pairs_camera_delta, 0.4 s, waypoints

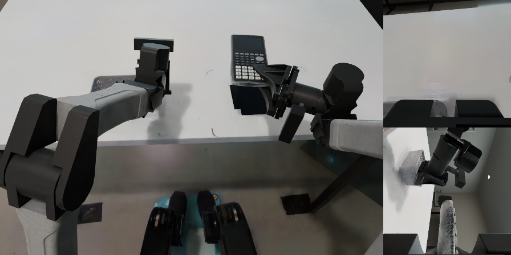R 155 -134 652, -91 -33 24, 1 -61 -79, 20. L -101 -123 788, -6 -43 90, 100 3 8, 2. Camera 614, 1 -60 -80

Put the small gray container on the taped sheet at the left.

R: position x=+0 y=+4 z=+2 rotation rx=-0.7 ry=-0.1 rz=+0.1 grip=-20 | L: position x=+0 y=+0 z=+0 grip=-2
